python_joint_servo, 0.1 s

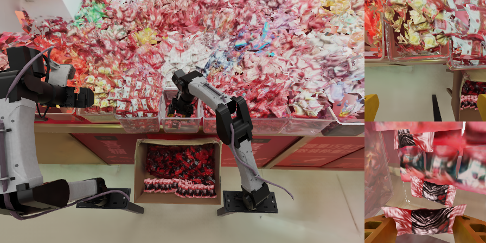R joints 33 135 117 -70 -22 36, 358 10 72, -17 34 -92, -8 -94 -33, 48. L joints 13 76 98 -83 6 12, 276 343 328, 51 2 -86, -1 -100 -2, 94. Camera -92 -38 835, 49 2 -87, 2 -100 -1
right.servo_j([0.577, 2.354, 2.047, -1.220, -0.384, 0.635])
right.gripper.move(0.048)
left.servo_j([0.219, 1.322, 1.719, -1.446, 0.104, 0.209])
left.gripper.move(0.094)

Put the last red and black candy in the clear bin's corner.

right.servo_j([0.590, 2.367, 1.992, -1.176, -0.396, 0.660])
right.gripper.move(0.035)
